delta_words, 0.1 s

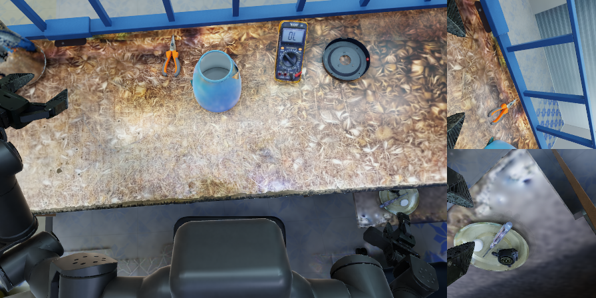R 617 1219 -9, 32 77 55, 39 -64 67, 50. L -438 724 337, 33 58 75, 91 1 -41, 95. Camera 1271, -2 98 21, 100 2 0

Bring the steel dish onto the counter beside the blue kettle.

R right 3 down 8 away 6 tipaway 0 close 31
